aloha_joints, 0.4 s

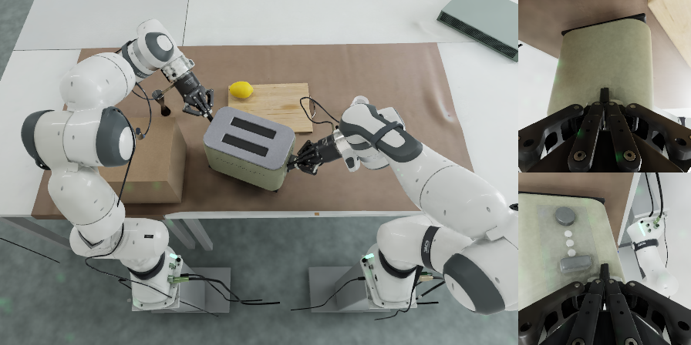R joints 8 -37 23 -164 83 118 76, 246 -68 168, -11 81 -58, -97 3 22, 0. L joints -6 8 -6 -113 -34 88 -49, 425 197 175, -54 -50 -68, 73 -68 -8, 0. Camera -239 15 1131, 43 2 -90, 0 -100 -2
[-0.100, 0.142, -0.103, -1.968, -0.593, 1.538, -0.856, 0.01, 0.148, -0.640, 0.399, -2.863, 1.442, 2.056, 1.326, 0.00]

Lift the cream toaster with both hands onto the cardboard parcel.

[-0.108, 0.104, -0.118, -1.978, -0.633, 1.493, -0.878, 0.00, 0.151, -0.648, 0.384, -2.815, 1.459, 2.036, 1.352, 0.00]
